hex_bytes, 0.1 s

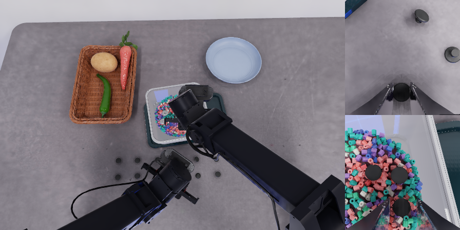R 64 699 301, 3 85 53, 100 -2 -2, 24. L 10 753 136, 29 86 42, 82 0 -57, 15. Camera 774, 0 92 40, 100 0 0

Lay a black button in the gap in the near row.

7F17FE819800800800C5480D7FC7EF7FB8037FCA84
